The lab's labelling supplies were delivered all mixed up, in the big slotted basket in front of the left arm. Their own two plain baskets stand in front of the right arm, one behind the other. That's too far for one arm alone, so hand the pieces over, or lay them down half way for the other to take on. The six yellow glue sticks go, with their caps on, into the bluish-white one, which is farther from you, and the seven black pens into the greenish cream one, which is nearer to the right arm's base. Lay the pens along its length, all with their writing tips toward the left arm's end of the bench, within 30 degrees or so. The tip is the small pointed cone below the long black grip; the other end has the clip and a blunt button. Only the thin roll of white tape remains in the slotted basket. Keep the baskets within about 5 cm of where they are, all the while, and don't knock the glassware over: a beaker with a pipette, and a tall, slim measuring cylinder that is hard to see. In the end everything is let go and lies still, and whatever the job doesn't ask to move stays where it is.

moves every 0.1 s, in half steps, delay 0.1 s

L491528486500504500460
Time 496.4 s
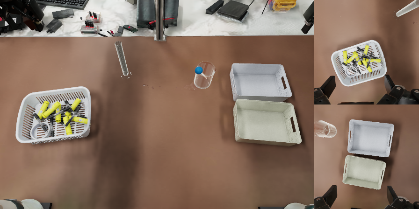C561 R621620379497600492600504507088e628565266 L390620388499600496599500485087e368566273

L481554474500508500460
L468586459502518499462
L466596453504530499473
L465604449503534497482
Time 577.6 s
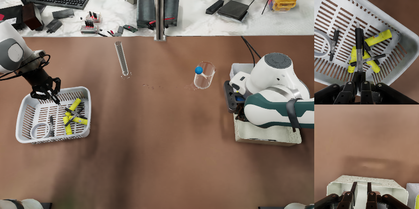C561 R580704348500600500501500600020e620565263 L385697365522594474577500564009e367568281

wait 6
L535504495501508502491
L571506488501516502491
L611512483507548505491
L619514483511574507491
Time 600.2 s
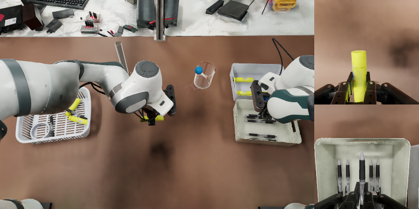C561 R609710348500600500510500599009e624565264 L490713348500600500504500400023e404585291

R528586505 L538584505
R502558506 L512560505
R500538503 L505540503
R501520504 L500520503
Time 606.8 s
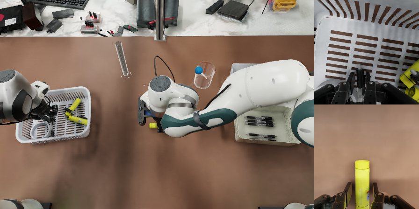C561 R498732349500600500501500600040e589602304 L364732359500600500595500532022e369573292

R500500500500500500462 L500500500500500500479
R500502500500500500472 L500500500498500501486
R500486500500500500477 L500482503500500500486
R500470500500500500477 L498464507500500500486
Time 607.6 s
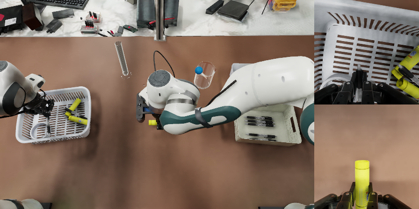C561 R498722349500600501501499600024e591598302 L364719361500600500595500532013e366568281

R502434496 L498416510
R503448495 L500436506
R503478495 L500476503
R503494497 L500494503
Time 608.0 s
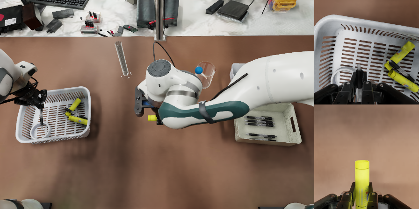C561 R498711349500600501501499600024e593592299 L364704363500600500595500532013e363565270

R502502496
hold
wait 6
R535498504 L530502496500502500490
R569496510 L562502493500506500490
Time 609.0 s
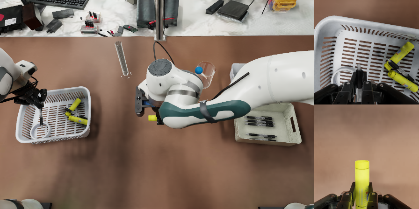C561 R499710349500600500501500600024e595591298 L365704363500600500595500531013e364565270

R609494515 L600504489500520500490
R622494515503500500490 L612502487500534500490
R627494514 L615502487500542500490
R624494514504502502490 L616504489500546500490
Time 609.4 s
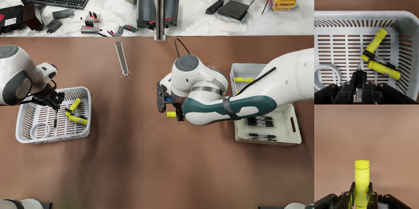C561 R522709353500600501501499600024e606582294 L386704361500600500599500512013e367565270

R622494515504502502490 L614504490499548498490
R625496515 L616504489499546498490
R620494522503500500490 L614502490499546498490
R618492532506500500490 L616502489500548500490
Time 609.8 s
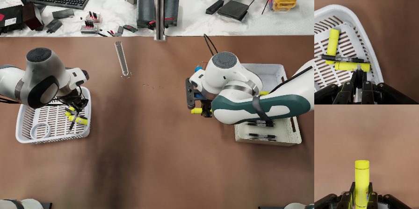C561 R549708357500600504502496600024e616574286 L411705359500600500597500475013e373566273

R614494545 L616504489500548500490
R610496554503500500490 L614504490498546501490
R606494568503500500490 L614502490497546500490
R603494570504500502490 L616502492497548500490
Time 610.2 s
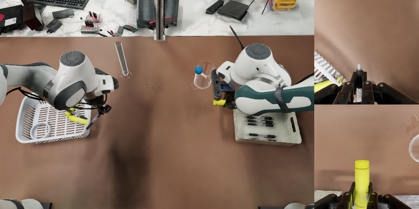C561 R574707367500600507503493600024e623571282 L437706356500600501581500442013e381569278

R600494570504502502490 L614502490498548501490
R602496571 L614504490498548501490
R602496571503500500490 L616502489500548500490
R602496571 L614502490500546500490
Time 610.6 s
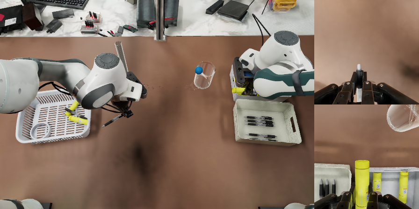C561 R597706382500600510504490599024e629572285 L462707353500600500554500416013e390574285

R602496571504500499490 L614502490498546501490
R602496571 L616502492498548501490
R603502573503500500490 L615508494498546501490
R601508574503500500490 L614514490498544501490
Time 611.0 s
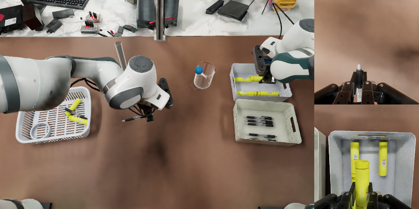C561 R620705397500599513504487599024e636576291 L487708351500600501520501402013e401583291

R579550567 L603544492498532501490
R556588555 L590568495498520501490
R522602536 L555584501500508500490
R509586526 L532580504
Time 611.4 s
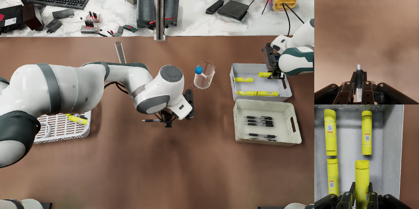C561 R635717409499599513504487599024e644586301 L507719348499600500500500400013e413597298

R497552513 L508554504
R499534511 L504536502
R504524507 L503516503
R502520506 L501512502
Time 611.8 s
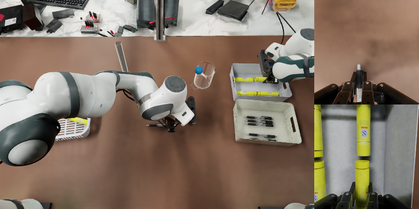C561 R635728411499599514504486599024e645593308 L510731349499600500500500400013e417605300

R500512506 L501506502
R501502504
hold
hold
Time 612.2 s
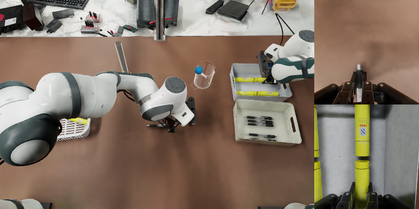C561 R636730412499599514504486599024e645595309 L510732349500600500500500400013e418606301

hold
hold
R500500500500500497514 L500500500500500500534
R500500500502500499510 L500500500500500500534
R499472496500500500510 L500478500500500500534
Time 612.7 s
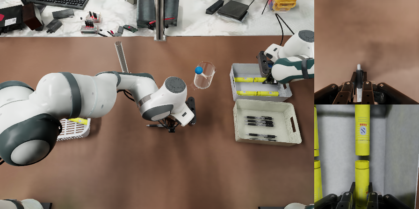C561 R636730412500599514504486599027e645594309 L510732349500600500500500400018e418605300

R501444492 L500454500500500500525
R495404481 L486422499498496501516
R485386473 L475410498498490501506
R459394454497500500500 L447416505503464500500
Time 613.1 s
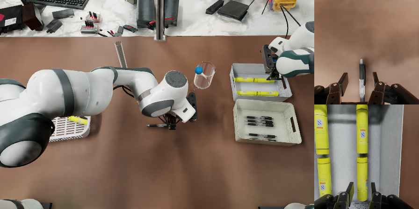C561 R635716410501599514504486599034e643587302 L509722350499600501502501400048e415600298

R437408441496500501500 L430430507507442499500
R404452429496498501500 L414456510508434501500
R396480426 L412472511510432502500
R389508426496500501500 L411492512508432504500
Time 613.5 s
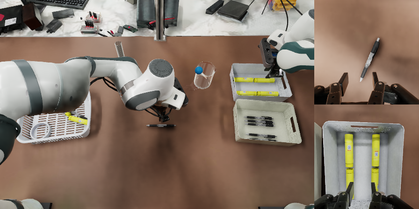C561 R620699397501599512503488599034e636575289 L494708353497600506545506411047e406587292

R391510429 L410498511509432505500
R392508431496500501500 L408498512508430506500
R390510428 L408496515506430508500
R388510429497500500500 L407496513505432509500
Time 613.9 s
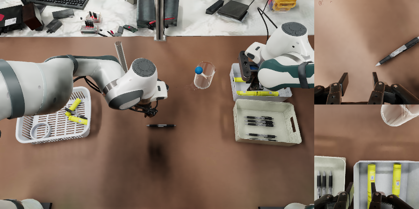C561 R596701382500600508503492600034e629571283 L475708356489599508584513447047e402581287

R390510431497498500500 L408498512505432509500
R391510435 L411496509502430509500
R391510435497500500500 L411496509501430510500
R386512442497500500500 L408496512498432510500
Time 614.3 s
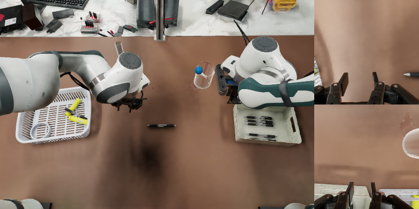C561 R572704367500600506502494600034e622570280 L455708360479598503598521499047e398578286

R381512451496500501500 L410498511498432510500
R377512462496500501500 L411496509496430508500
R376512468496500498500 L412496511496430508500
R373512473496500498500 L414496510495430507500
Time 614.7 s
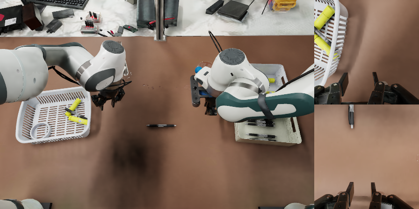C561 R546706356499600503502497600034e615573284 L435708363474596489583528549047e395578288

R371512477 L414496512492432506500
R374518483497498500500 L414498512491438505500
R377524481 L412498514493442504500
R406538488497500500500 L428498508496464501500
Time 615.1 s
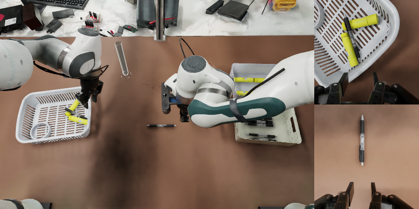C561 R519709350499600501501499600034e606581293 L415708367479594473547534581047e391578292

R441546495 L444498505497486500500
R480530504 L480498498
R491508502 L496498495
R498494501 L503496495
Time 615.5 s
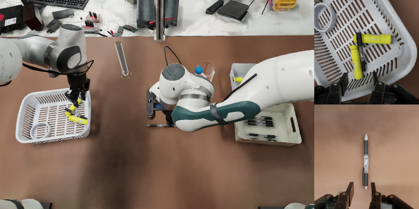C561 R508716348499600500501500600034e598589299 L405708368482593469537535586047e388578294

L502498496
L500498497
L500498497
L500498497
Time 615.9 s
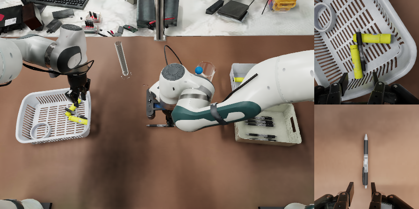C561 R508715348500600500501500600034e598589298 L406708368482593469537535586047e388578294

L500498497
hold
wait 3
R476510502500500500493 L471510496524502504478
R450520506500500500493 L441520492549504509478
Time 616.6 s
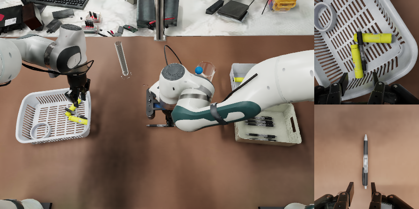C561 R507716348499600500501500600033e597590299 L405708369482594472537533587046e386577292

R447546508500500497494 L422538482562508508481
R464560510 L425550485557510509491
R486552509 L449558504532506507500
R495534507 L474556506510502502500
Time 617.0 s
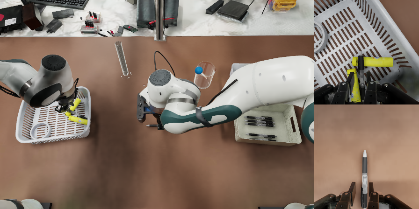C561 R498726349500600499501501600026e591599303 L391716366476597509541502591025e379570282

R503522503 L490538516
R501524502 L492532509
R498522501 L494522505
R498514504 L497516505
